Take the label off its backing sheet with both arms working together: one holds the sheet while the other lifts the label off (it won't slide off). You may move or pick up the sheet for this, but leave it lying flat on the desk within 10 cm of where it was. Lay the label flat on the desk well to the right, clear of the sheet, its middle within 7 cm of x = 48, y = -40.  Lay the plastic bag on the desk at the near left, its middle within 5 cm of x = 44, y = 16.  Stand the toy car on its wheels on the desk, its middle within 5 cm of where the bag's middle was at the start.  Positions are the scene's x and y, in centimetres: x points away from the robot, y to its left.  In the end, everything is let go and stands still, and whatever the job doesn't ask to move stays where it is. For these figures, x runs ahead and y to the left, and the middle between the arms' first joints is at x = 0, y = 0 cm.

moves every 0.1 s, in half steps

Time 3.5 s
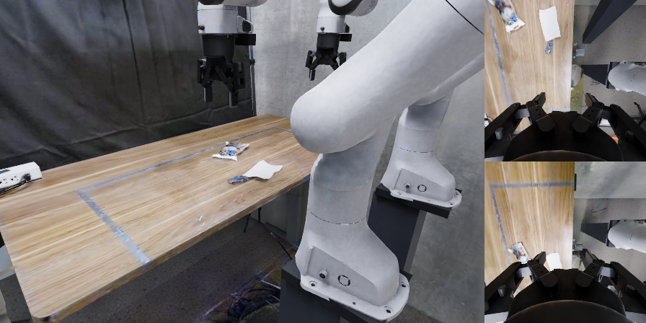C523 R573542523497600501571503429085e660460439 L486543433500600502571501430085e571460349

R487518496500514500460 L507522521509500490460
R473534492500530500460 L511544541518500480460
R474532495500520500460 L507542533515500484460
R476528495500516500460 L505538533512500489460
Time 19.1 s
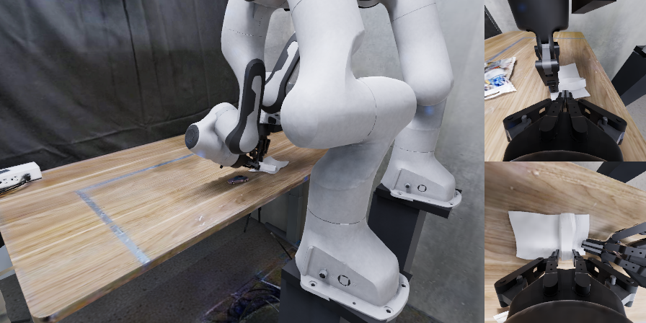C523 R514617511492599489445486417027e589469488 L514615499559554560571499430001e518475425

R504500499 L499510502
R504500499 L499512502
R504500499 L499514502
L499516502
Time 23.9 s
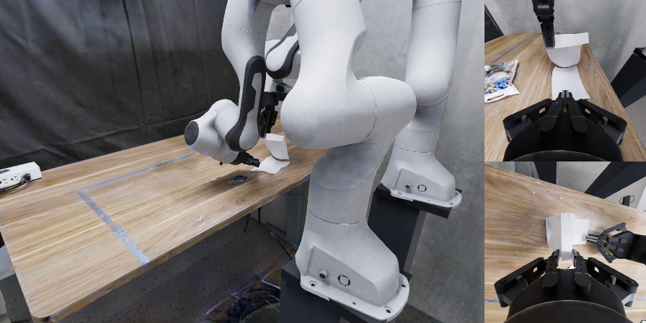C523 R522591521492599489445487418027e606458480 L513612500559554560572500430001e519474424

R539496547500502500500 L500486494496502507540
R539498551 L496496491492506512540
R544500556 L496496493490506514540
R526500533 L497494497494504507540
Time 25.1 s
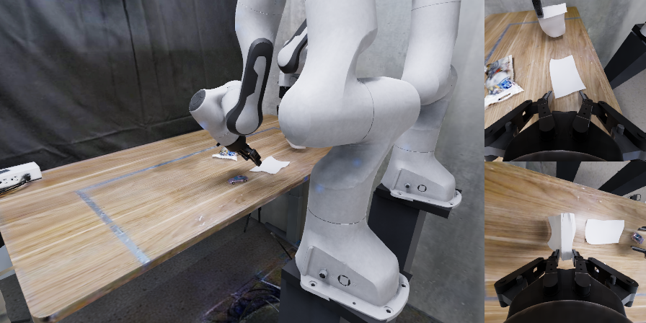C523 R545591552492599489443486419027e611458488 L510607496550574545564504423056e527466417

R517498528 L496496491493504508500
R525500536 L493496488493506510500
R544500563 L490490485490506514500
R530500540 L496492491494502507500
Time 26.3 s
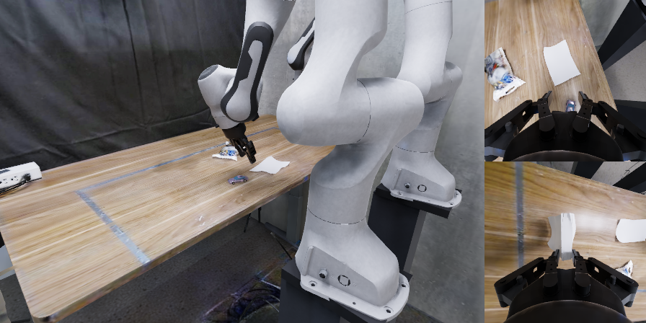C523 R565591580492599489441487420027e611462498 L505602490534590528554505416056e533461410

R513514527 L491492487491504510500
R516532532 L485490479489508516500
R523530536 L492488485490506512500
R499534504499502502500 L496488486493504510500
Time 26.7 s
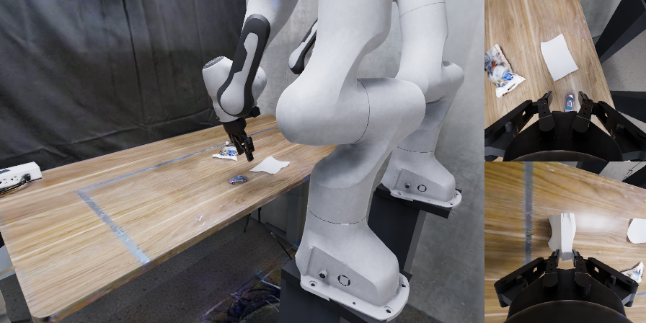C523 R569596585492599489441486420027e610465503 L502599488528594522550505414056e534459407

R467538463 L489496482490506512500
R465550456 L488490484490506514500
R480552475 L490486483490506514500
R491544489 L487488480489506516500
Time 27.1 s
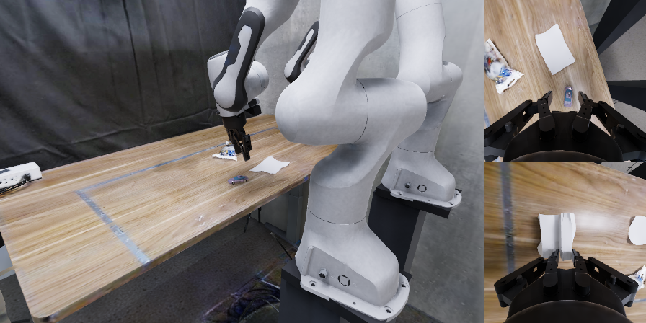C523 R563606579492599489441486421027e606468505 L500597485519597514545504411056e535458404

R491540489499502502500 L490490483490504514500
R493538490 L492490485490504512500
R497530497 L490492485490506512500
R496520499 L492492485491506510500
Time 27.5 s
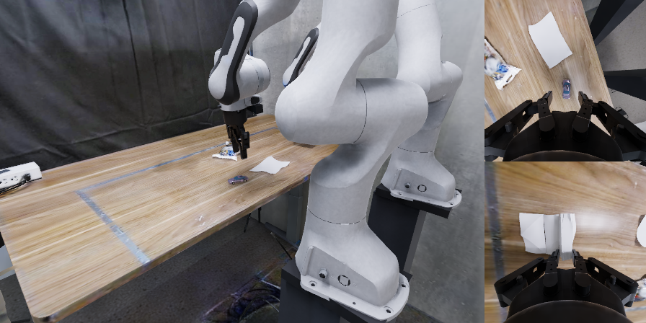C523 R562613577492599489440486421027e604470507 L497595482510599508541503409056e536457401

R496516499 L493492488494504507500
R498510499 L496498491
R498508501502502501500 L496498491494502505500
R498506501 L495496488491504508500
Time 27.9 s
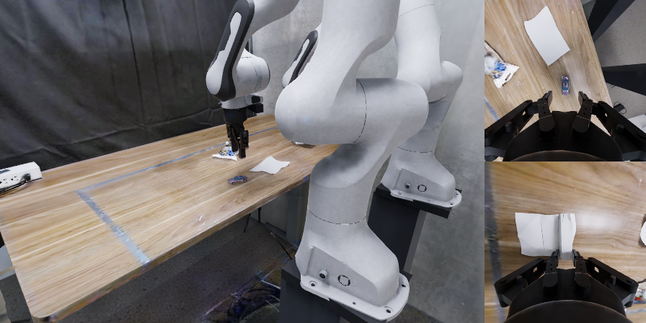C523 R562615577492599489440486421027e603472508 L496594481506600504539502408056e536456400

R498510499 L493490488491504510500
R499512498 L493490488493502508500
R498508499 L495494490494502507500
L498500493
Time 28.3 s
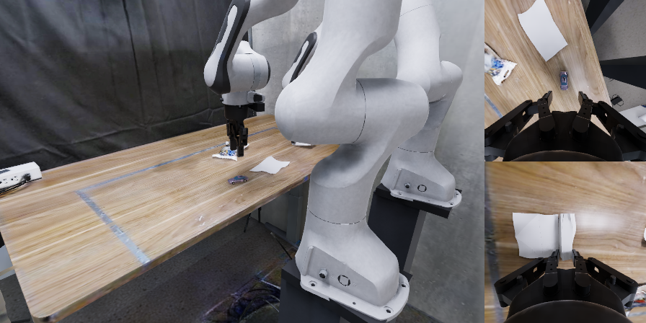C523 R562617577492599489440487421027e602472509 L495592479500600500537500407056e537456398

hold
hold
hold
hold
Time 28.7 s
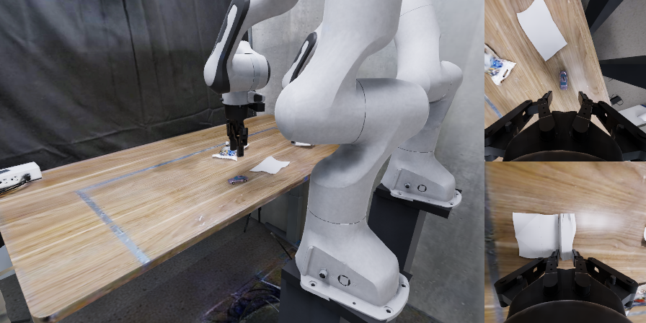C523 R562617577492599489440487421027e602472509 L495592479500600500537500407056e537456398

hold
hold
R497502495502502499500 L503530503500498500500
R494504492506502495500 L506560508500496500500
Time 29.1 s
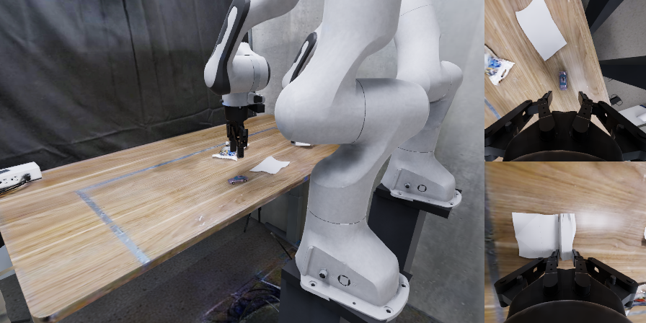C523 R561617577492599491439487422027e602472509 L495595479500600499538499408056e536456400

R495504490506500495500 L505556510
R495502488504500495525 L505550512
R498500491503500497525 L503548511502498499500
R497502489504500495522 L504572509502496499500
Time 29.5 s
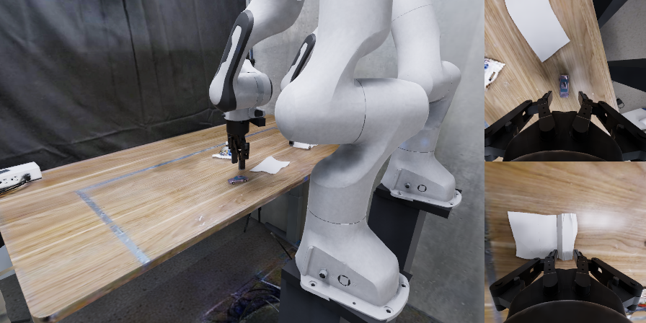C523 R560618575494600493439491421042e600472507 L496607480500600499540499408056e536460410

R498498493503500497514 L504556509
R500498494503500497528 L502514509
R498500493505500497522 L499490504
R498492493503500497520 L499494496
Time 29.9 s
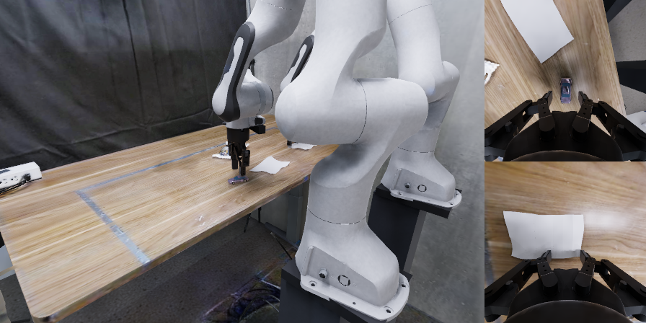C523 R559618574496600495439494421062e599472506 L496611482500600500540500409056e535463416

R499484496501500498512 L501502496
R505466504
R506460502
R501468496
